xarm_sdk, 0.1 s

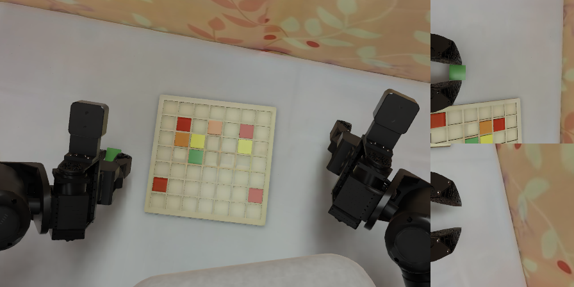R 401 -191 67, 52 -16 -84, -31 -95 -1, 33. L 303 228 49, 42 0 -91, -3 -100 -2, 23. Camera 169 27 1013, 18 3 -98, 14 -99 0
right.set_servo_cartesian([400.7, -190.8, 67.0, -179.6, -33.0, -18.1])
right.set_gripper_position(305)
left.set_servo_cartesian([302.7, 228.4, 48.8, -178.9, -25.0, -2.2])
left.set_gripper_position(215)

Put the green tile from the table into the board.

right.set_servo_cartesian([400.7, -190.8, 67.0, -179.6, -33.0, -18.2])
right.set_gripper_position(310)
left.set_servo_cartesian([305.9, 196.5, 53.5, -180.1, -25.0, -2.1])
left.set_gripper_position(150)
